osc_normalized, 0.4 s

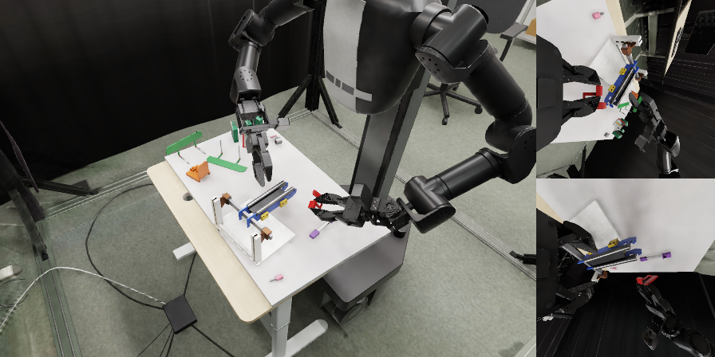R 350 -19 167, 26 79 -55, 4 56 83, 69. L 259 125 136, 37 -84 -39, -79 -51 34, 25. Camera 788 645 964, -40 -59 -70, -83 56 0

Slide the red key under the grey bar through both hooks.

[-0.051, -0.071, 0.018, 0.432, 0.107, -0.010, 0.45, 0.215, -0.206, 0.141, -0.322, -0.207, -0.219, 1.00]
